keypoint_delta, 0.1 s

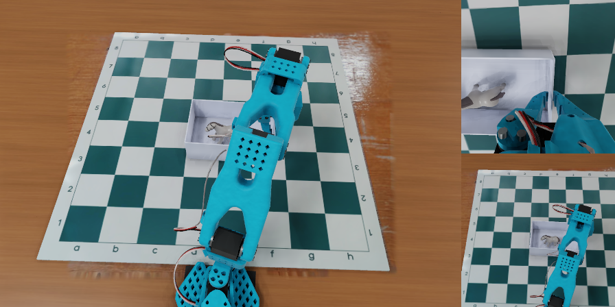R 66 439 326, -3 100 1, 100 3 -7, 3. Camera 476, 1 84 54, 100 -2 0

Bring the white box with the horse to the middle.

R500500500505501500496501500
